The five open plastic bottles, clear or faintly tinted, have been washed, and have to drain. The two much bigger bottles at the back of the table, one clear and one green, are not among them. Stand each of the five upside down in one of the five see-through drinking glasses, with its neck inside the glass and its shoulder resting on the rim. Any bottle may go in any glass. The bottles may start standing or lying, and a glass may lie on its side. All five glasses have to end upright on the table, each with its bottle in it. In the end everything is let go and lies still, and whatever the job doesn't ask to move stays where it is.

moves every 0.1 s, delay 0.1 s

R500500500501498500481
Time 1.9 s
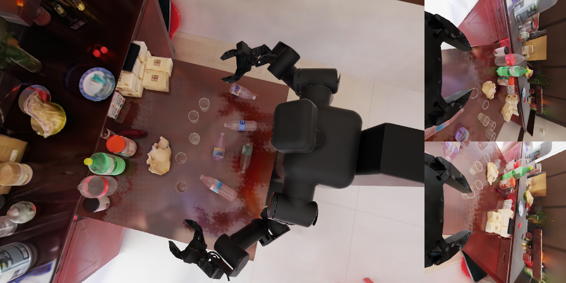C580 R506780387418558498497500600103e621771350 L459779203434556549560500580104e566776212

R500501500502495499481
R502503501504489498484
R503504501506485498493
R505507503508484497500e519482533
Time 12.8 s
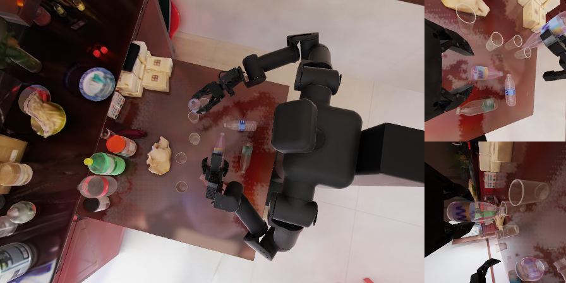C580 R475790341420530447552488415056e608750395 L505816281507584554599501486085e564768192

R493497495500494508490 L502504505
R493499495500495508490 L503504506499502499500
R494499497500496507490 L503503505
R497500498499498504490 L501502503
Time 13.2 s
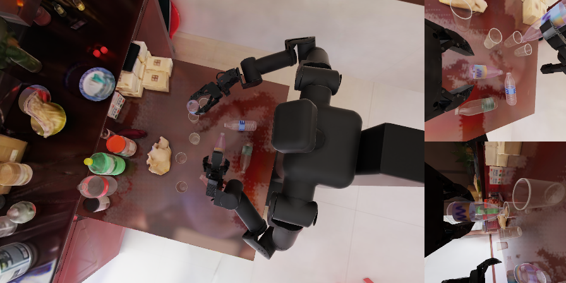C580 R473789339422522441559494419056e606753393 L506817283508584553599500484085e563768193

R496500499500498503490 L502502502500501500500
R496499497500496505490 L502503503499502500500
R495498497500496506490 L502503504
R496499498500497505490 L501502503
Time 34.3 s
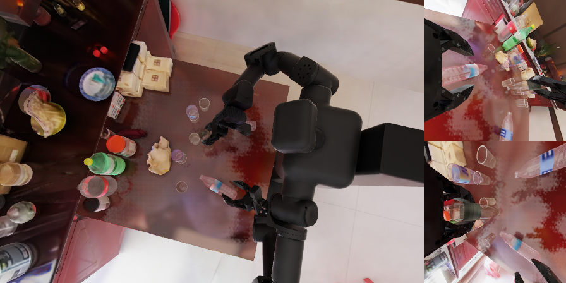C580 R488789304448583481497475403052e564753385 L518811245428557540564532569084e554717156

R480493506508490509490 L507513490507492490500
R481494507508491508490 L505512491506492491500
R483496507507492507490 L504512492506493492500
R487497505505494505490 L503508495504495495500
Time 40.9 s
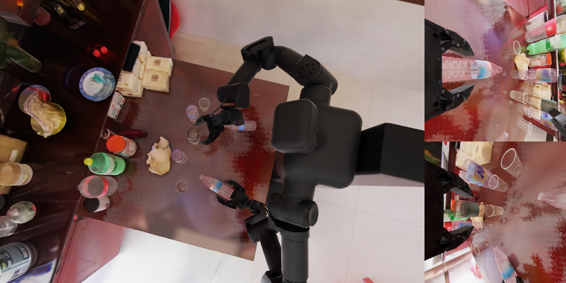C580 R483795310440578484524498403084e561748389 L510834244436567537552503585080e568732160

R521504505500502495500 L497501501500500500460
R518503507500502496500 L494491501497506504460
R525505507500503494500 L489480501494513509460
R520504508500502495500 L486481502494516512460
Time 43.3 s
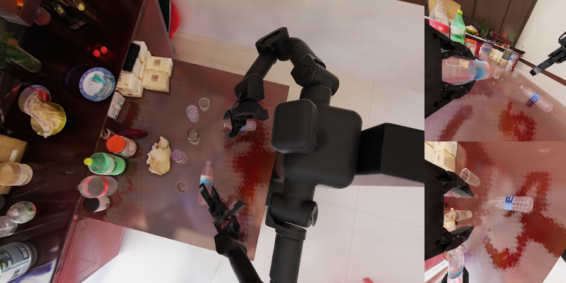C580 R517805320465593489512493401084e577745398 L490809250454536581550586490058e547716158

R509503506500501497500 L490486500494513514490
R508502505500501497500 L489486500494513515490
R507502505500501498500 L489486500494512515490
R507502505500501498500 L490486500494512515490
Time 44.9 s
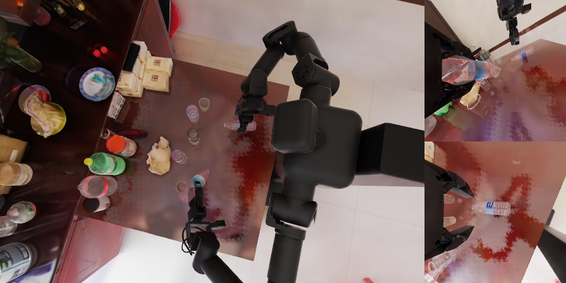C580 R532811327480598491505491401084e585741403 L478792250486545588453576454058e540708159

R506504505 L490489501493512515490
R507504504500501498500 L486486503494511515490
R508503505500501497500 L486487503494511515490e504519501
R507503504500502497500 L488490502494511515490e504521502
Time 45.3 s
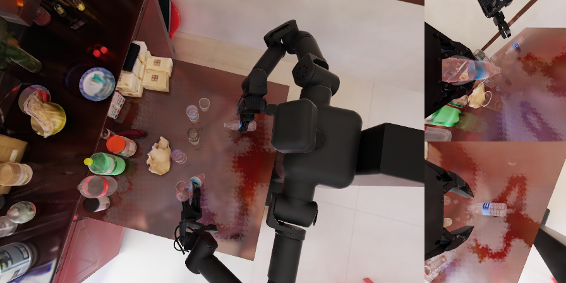C580 R535812329484598491504491400084e586740403 L474789249491553584431558456058e540710159

R506504504501502497500 L489491503494511514490
R507504504 L490494502493511513490
R506504504500501498500 L486490503493511515490
R507504504500501497500 L487492502493512515490
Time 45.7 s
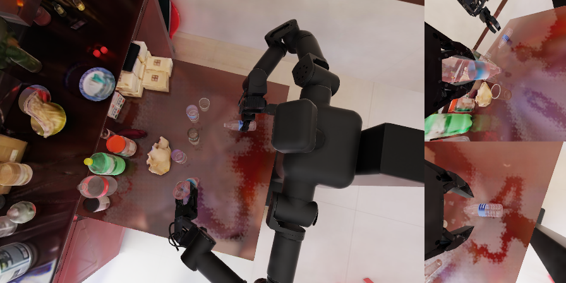C580 R538814330488599491501492400084e587740404 L469788248493560579415538463058e540717160

R507504504500501497500 L488494502492512514490
R506504504 L489496502493510512490
R505503503500501498500 L490495503494509511490
R504502503 L492497502495507509490
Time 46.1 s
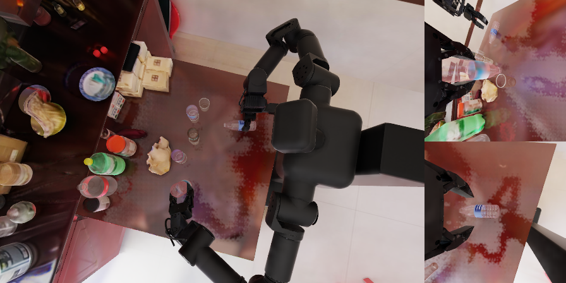C580 R541815331491599491500491400084e588739404 L464787248493568573405517474058e538719161

R502502502500500499500 L494497503496506507490
R502502502500500499500 L495498502497505506490
R501501501 L496499502497505505490
R501501501500501499500 L496500501496505505490
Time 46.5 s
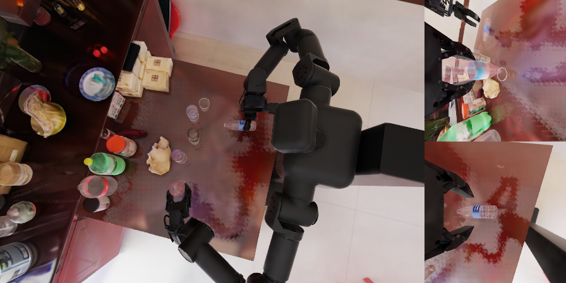C580 R542816332493599491499491400084e589739404 L462786248491572569402506481058e537721162

R502501502 L496499501497504505490
R501501502 L497498501498503503490
hold
hold
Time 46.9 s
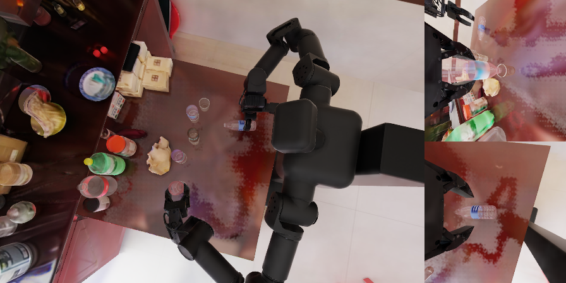C580 R543817332495599491498491400084e589739404 L460786248490574566401500485058e536721163

hold
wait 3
R499502500 L500503500
R499504499 L500505499
R500505499 L500505499
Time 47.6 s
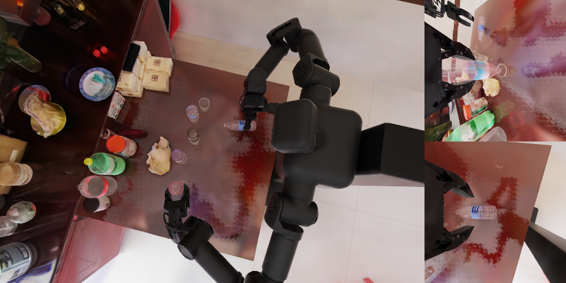C580 R542817332494599491498491400084e589739404 L460786248490574566401500486058e536722163

R501505498 L500505499
R500505499 L500506499
R500505499 L500506499
R500505499 L500507499
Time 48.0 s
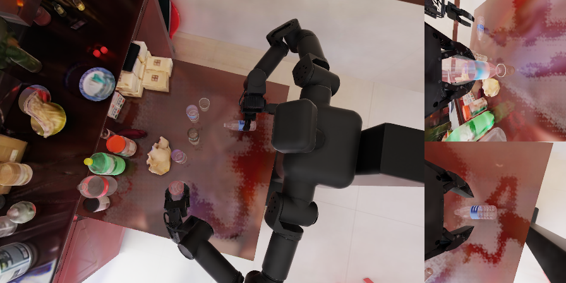C580 R542819332494599491498491400084e589739404 L460788248491574566401500486058e536723163

R501505499 L500507500
R501505499 L500506499
R500505499 L500506499
R500505499 L499507499
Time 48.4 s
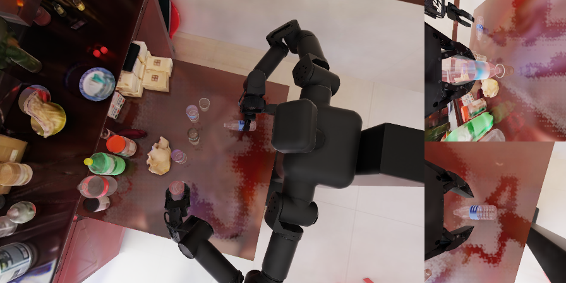C580 R542821332494599491498491400084e589740404 L460790248491574566401500486058e536724163

R500505499 L499507499
R501505499 L500506500
R501505498500500499500 L500505499
R500505498 L500506499
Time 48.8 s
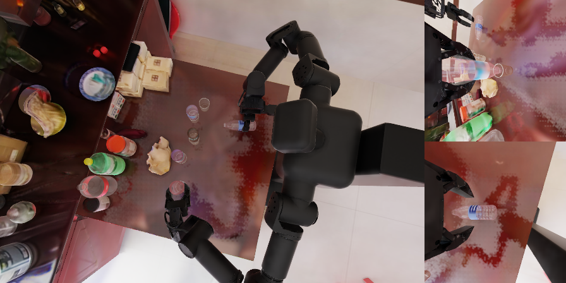C580 R542822332494599491498491400084e589741403 L460792248491574566401500486058e536725164

R500503499 L499507499
L499507500
L500506500
L500505499
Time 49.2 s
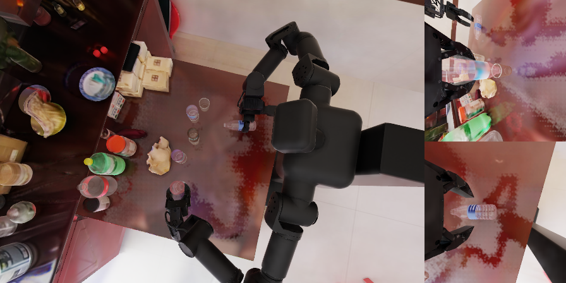C580 R542823331495599491498491400084e588742403 L460794248491574566401500486058e536726164

L499506499
L499507499
L500506500
L499505499
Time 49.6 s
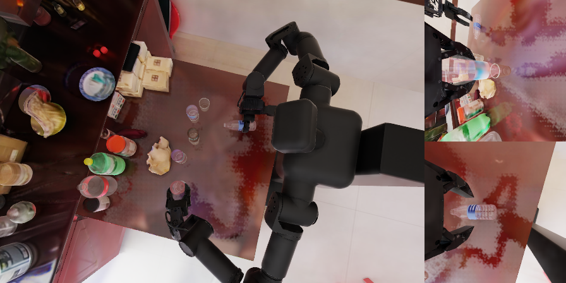C580 R542823331495599491498491400084e588742403 L460796248491574566401500486058e536727164

L500506499
L500504499
L500503499
hold
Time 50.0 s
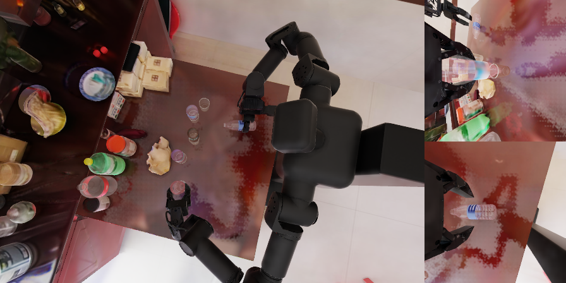C580 R542823331495599491498491400084e588742403 L460797248491574566401500486058e537727164

hold
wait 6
R500503500 L500499500500500500523
R500506500 L500499500500500500523
R500510499 L500499499500500500520
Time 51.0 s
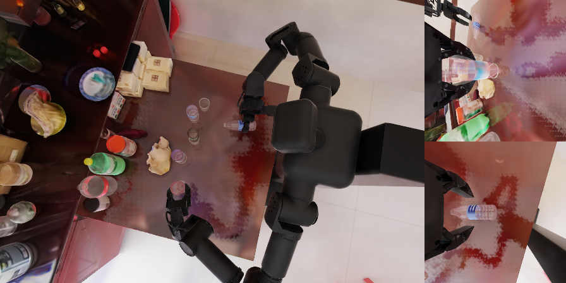C580 R542824332494599492498492400084e588742402 L460798248491574566401500486065e537727164

R500513498 L500498499500500500509
R500517497 L500496497
R500520497 L500493495
R501520497 L501487491
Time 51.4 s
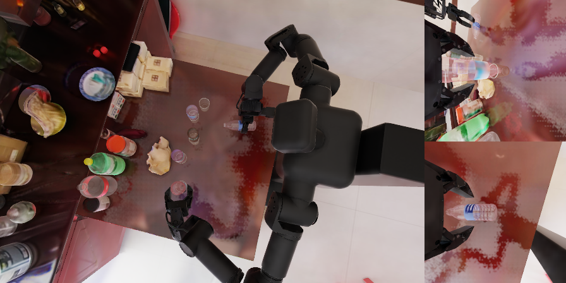C580 R541830331494599492498492400084e588744401 L460797247491574566401501485079e537726164

R501519498500501499500 L502483488
R502513498500501499460 L502480483
R502506499500501500460 L502479481
R501500499499500500460 L503478479
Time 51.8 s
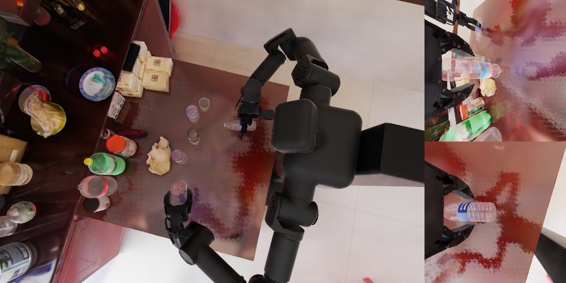C580 R541836331495600492497492400068e588747399 L461790242490573567401501485079e538717161

R501497499499500500460 L503478479
R500492500500501499460 L503485481
R498488501500502498460 L502492485
R492484503499507493460 L502497492
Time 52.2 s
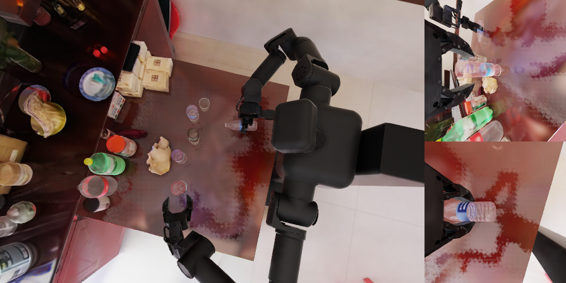C580 R542835330496600491497491400055e587747399 L462782236490574567401500486079e539701159

R489483505499511488490 L501498496
R484485507499512489490 L500498499
R486488506499512491490
R487488507499513490490 L500498500
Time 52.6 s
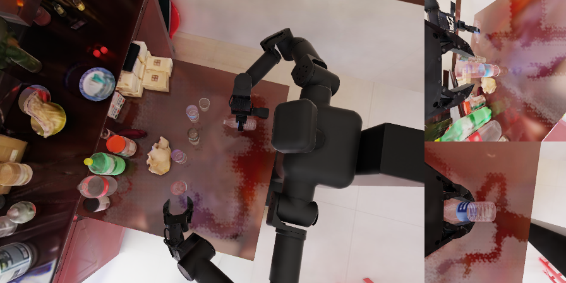C580 R540829331511599489481491402055e583747398 L462782234491574566401500485079e539698159

R487486506499515489490 L500498500
R485486506499515491490 L500498500
R487488505499513493490 L499498501
R487486506499514492490 L499498501
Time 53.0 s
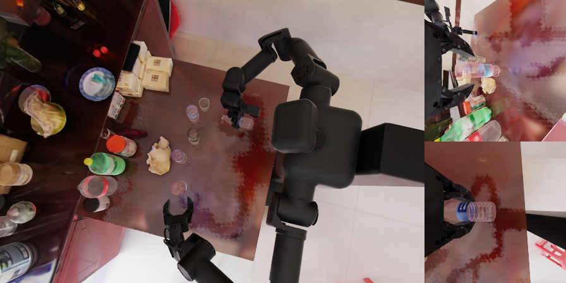C580 R536824333524596483461494408055e580746398 L462782234491574566401501486079e539697159

R486484506498517491490 L499498501
R484483507498519493490e496488508
R484483508499519494490e498485510
R485483509499518495490
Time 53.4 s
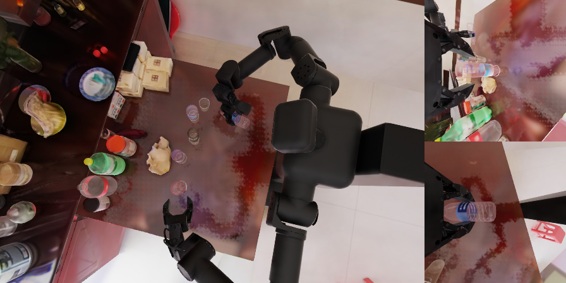C580 R532818335530592474439497421055e579744400 L462782234490574566401500485079e539698159

R486484507498518495490
R485484508498518496490
R485484507497519497490
R486484507497519499490
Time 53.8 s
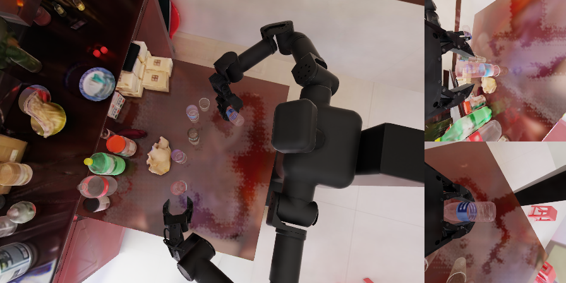C580 R526811337528588463421500439055e580739403 L462782234491574566401500485079e539698159

R486485508497519499490
R487485507496518500490
R486485508496518501490
R486486509495518501490
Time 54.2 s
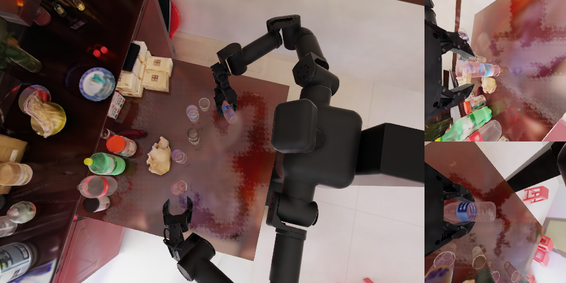C580 R520805340517586452407498463055e585735406 L462782234491574566401500486079e539698159

R486487508494519502490
R486488509494519503490
R487488509494518503490
R489491508494515502490
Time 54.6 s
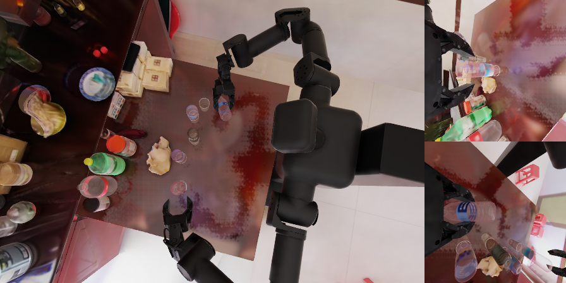C580 R513799342499581441401492490055e592728409 L462782234491574566401500486079e539698159

R491493507495513502490
R491494507495512503490
R491493507494512503490
R491494506493512503490
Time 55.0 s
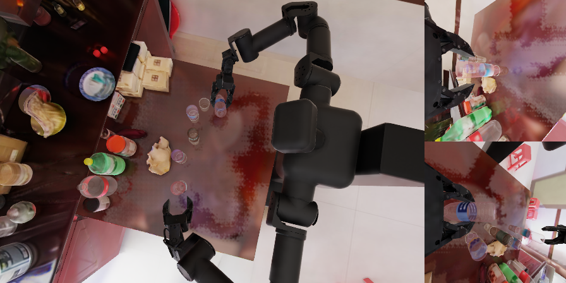C580 R508796344484575436401487510055e597722411 L462782234491574566401500486079e539698159

R491495507493512504490
R491496507493511504490
R491496507493511503490
R490496507492512503490
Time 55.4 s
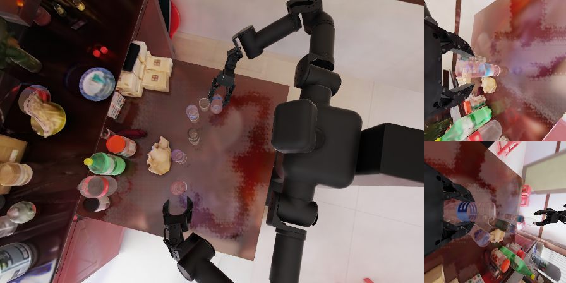C580 R503793346468566432406483528055e600718412 L462782234491574566401500486079e539698159

R490497508491512504490
R491498508491511504490
R492500507491511504490
R491500506490511504490
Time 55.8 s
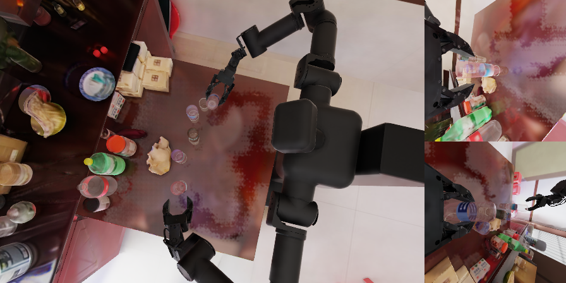C580 R498790349452553430413482546055e602717412 L462782234491574566401500486079e539698159

R491500506489511504490
R490500506488510505490
R490501506487510505490
R489502507487511505490
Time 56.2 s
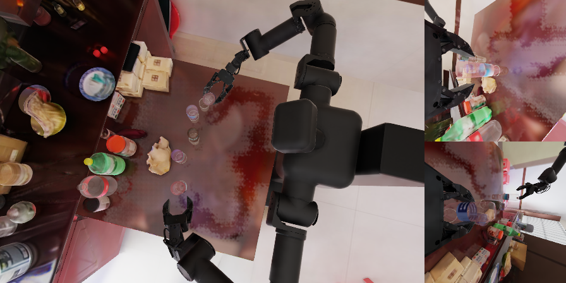C580 R493789351438538431422484561055e603721411 L462782234491574566401500486079e539698159

R489502506487510505490
R494502504492506502490
R494502504492505502490
R492499505491506503490e504523489
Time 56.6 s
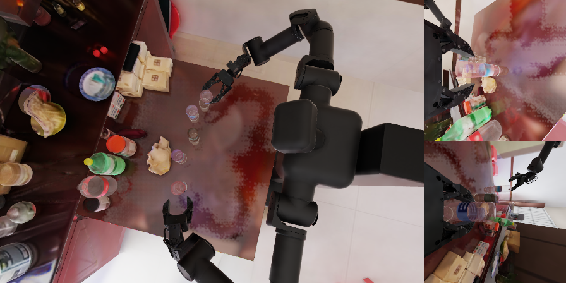C580 R490789353429523434431490571055e605730408 L462782234491574566401500486079e539698159

R493502503492506503490
R495500503494504503490
R495500503495503502490
R495499504495503502490
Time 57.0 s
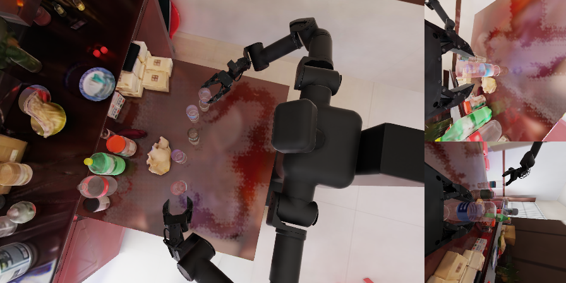C580 R487789354424514437436495576055e606738404 L462782234491574566401500486079e539698159

R495499504494503502490
R494500504494503502490
R495500503495503502490
R497499502497502501490
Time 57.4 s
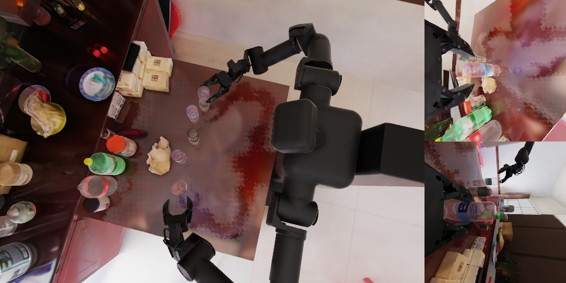C580 R486790355421507439439499579055e606742401 L462782234491574566401500486079e539698159

R498498501
R499498501
hold
hold
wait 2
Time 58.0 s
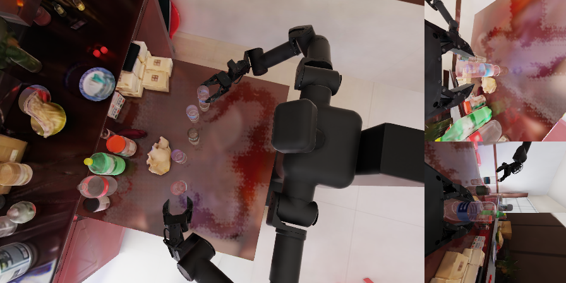C580 R485789355420505440440500580055e605744400 L462782234491574566401500486079e539698159

hold
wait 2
R500503501
R500505501
R500506501
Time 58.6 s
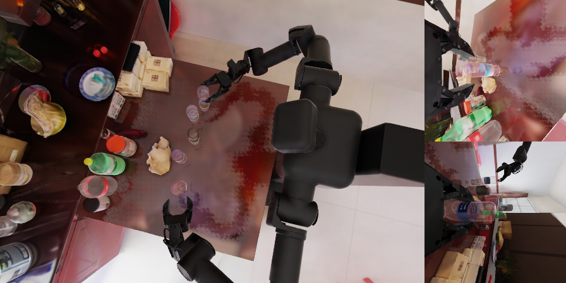C580 R485790356420506440440501580055e605744400 L462782234491574566401500486079e539698159

R500505500
R500507500
R500507499
R500507499
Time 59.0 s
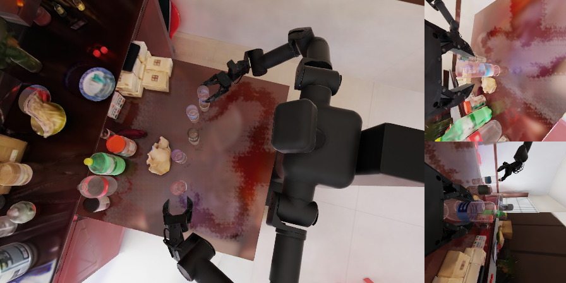C580 R485792356420506440440500580055e605746399 L462782234491574566401500486079e539698159

R501506499
R501506499
R500506499
R500507499
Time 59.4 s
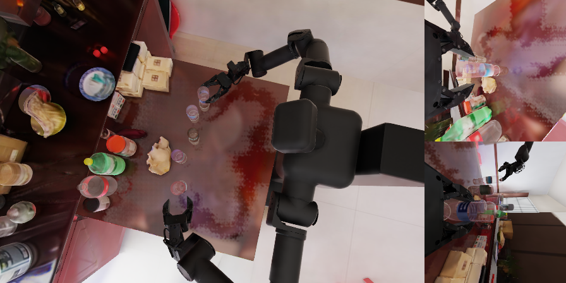C580 R485795356420506440440501580055e605747398 L462782234491574566401500486079e539698159

R500506499
R500507499
R500506499
R500506498
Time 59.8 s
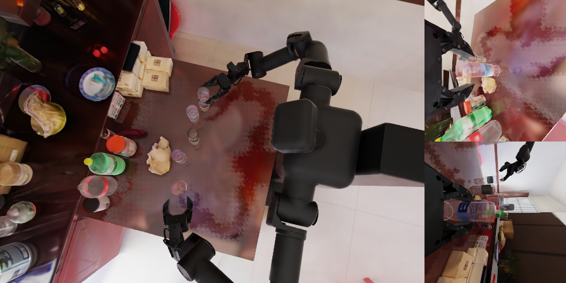C580 R485797356420506440440500580055e604749396 L462782234491574566401500486079e539698159

R500506498
R500507499
R500507499
R500504499
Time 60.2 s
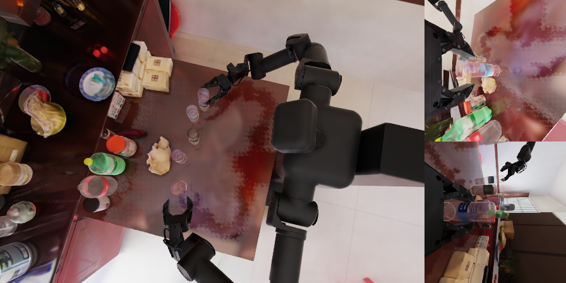C580 R485799356420506440440501580055e603751395 L462782234491574566401500486079e539698159

R500502499
hold
hold
hold
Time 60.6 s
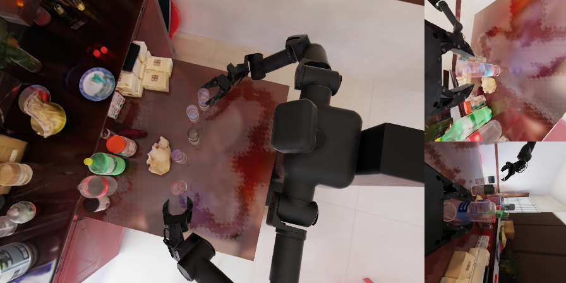C580 R485800356420506440440501580055e603752394 L462782234491574566401500486079e539698159

hold
R501500499501500501526
R501500500500500501526
R501500501500500500523
R501501501500500499510
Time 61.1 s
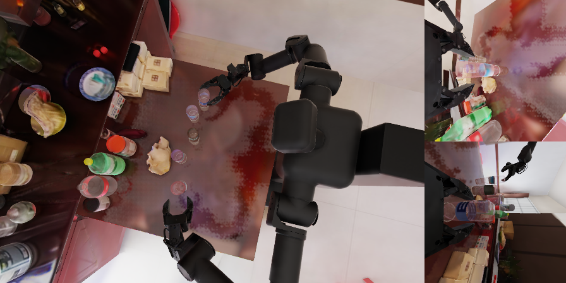C580 R485800356420505440440499580074e603752394 L462782234491574566401500486079e539698159

R504500503
R507500505
R515500511
R521499516
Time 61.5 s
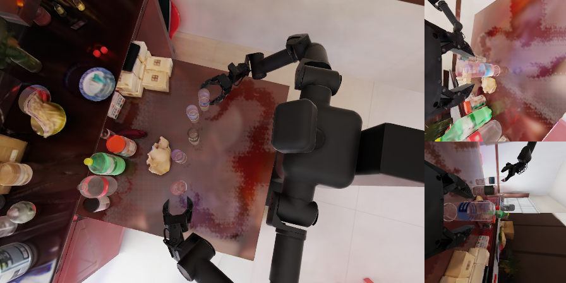C580 R487800357420505440440500580080e604750395 L462782234491574566401500486079e539698159

R522501517
R519502514
R516501512
R511501509
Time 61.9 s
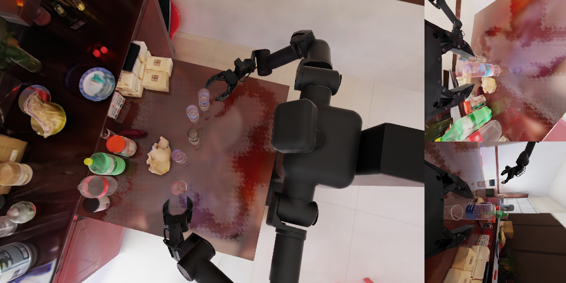C580 R495799363420505440439500580080e608747397 L462782234491574566401500486079e539698159

R509501508
R508501507
R506501506
R505501505
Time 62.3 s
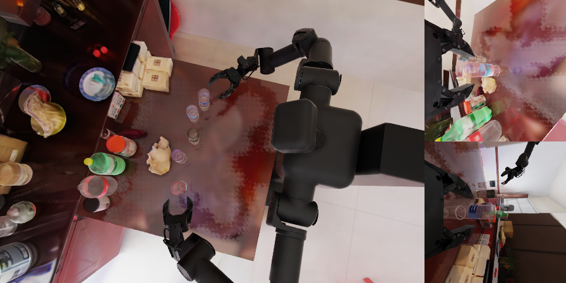C580 R498799366420505440440500580080e609746398 L462782234491574566401500486079e539698159

R505500505
R506500505
R506500505
R505500505
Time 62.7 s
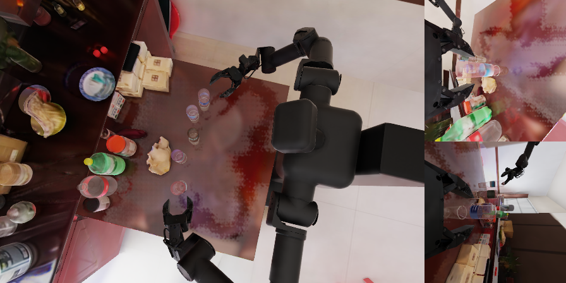C580 R500799367420505440440500580080e610745398 L462782234491574566401500486079e539698159

R503501503
R502501502
hold
hold
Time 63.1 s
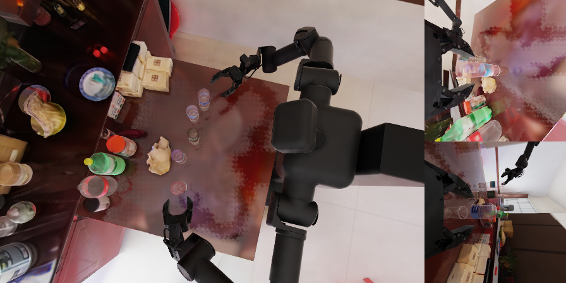C580 R501799368420505440440500580080e610744398 L462782234491574566401500486079e539698159

hold
hold
hold
hold
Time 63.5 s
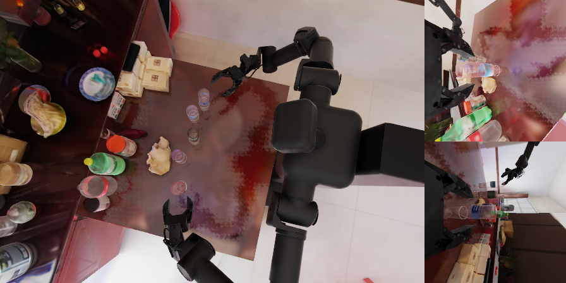C580 R501799368420506440440500580080e611744398 L462782234491574566401500486079e539698159

hold
hold
hold
hold
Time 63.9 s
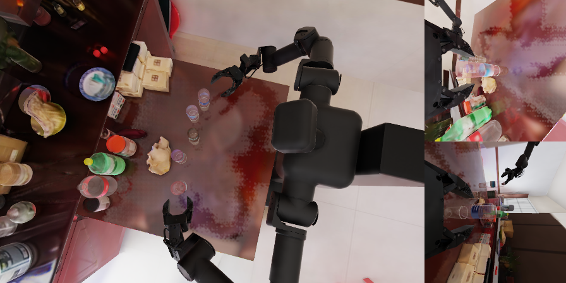C580 R501799368420506440440500580080e611744398 L462782234491574566401500486079e539698159

hold
hold
hold
hold
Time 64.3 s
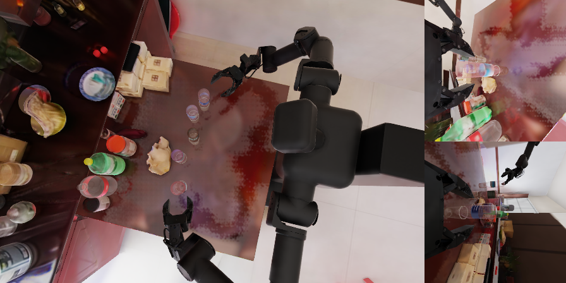C580 R501799368420506440440500580080e611744398 L462782234491574566401500486079e539698159

done
